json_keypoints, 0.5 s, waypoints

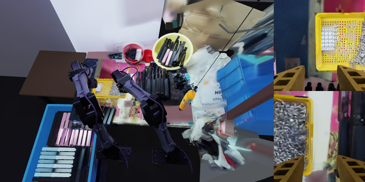R 418 119 76, 40 -7 -91, 10 -99 11, 44. L 405 369 120, 32 0 -95, 6 -100 2, 44. Camera -86 27 1003, 47 3 -88, 6 -100 0
{"right": {"points": [369.5, 126.9, 185.6, 414.6, 150.7, 72.3, 420.8, 87.1, 79.6]}, "left": {"points": [367.5, 368.2, 234.0, 407.3, 336.8, 120.6, 403.5, 400.3, 119.6]}}

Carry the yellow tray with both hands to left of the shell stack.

{"right": {"points": [369.4, 130.3, 229.3, 423.9, 166.1, 123.4, 429.6, 101.0, 124.5]}, "left": {"points": [367.2, 372.3, 239.4, 408.8, 343.0, 126.0, 404.2, 407.4, 126.0]}}
